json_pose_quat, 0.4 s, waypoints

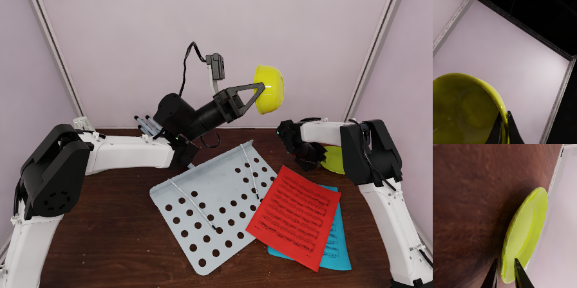R 504 -385 25, 27 -72 -65, 24 -60 76, 18. L 327 -92 414, 7 -85 53, -88 20 44, 6. Camera -163 0 661, 77 0 -63, 0 -100 0
{"right": {"position": [0.504, -0.385, 0.025], "rotation": [0.414, 0.892, 0.169, 0.070], "gripper": 0.018}, "left": {"position": [0.327, -0.092, 0.414], "rotation": [0.743, 0.432, -0.221, 0.462], "gripper": 0.006}}

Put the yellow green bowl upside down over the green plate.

{"right": {"position": [0.479, -0.349, 0.102], "rotation": [0.362, 0.917, 0.139, 0.088], "gripper": 0.028}, "left": {"rotation": [0.742, 0.432, -0.220, 0.462], "gripper": 0.000}}
